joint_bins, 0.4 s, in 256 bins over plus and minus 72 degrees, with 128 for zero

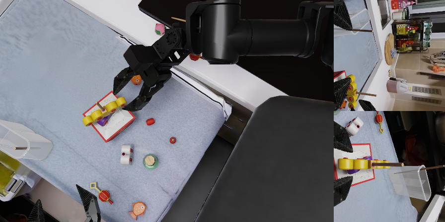R joints -1 -39 24 -121 -11 42 38, 394 -76 159, 33 69 -65, 90 -43 0, 45. L joints 42 33 5 -127 23 -3 -19, 367 178 256, 81 -56 -17, -57 -82 0, 84. Camera 176 27 926, 12 -19 -97, -84 -55 0

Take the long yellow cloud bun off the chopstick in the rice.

123 134 134 136 132 126 127 119 128 128 128 128 128 128 128 228
